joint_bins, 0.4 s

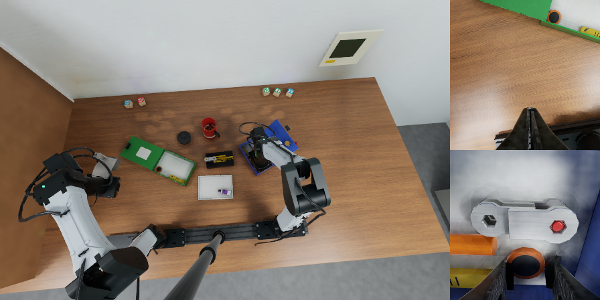R joints 10 105 56 -41 -1 75, 290 -195 17, 0 1 -100, -91 -42 0, 39. L joints 36 73 71 -79 9 48, 202 360 214, 20 -4 -98, -21 -98 0, 4. Camera 55 -27 896, 34 -2 -94, -8 -100 -1

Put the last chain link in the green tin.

129 119 146 100 128 127 94 68 126 117 139 114 109 37
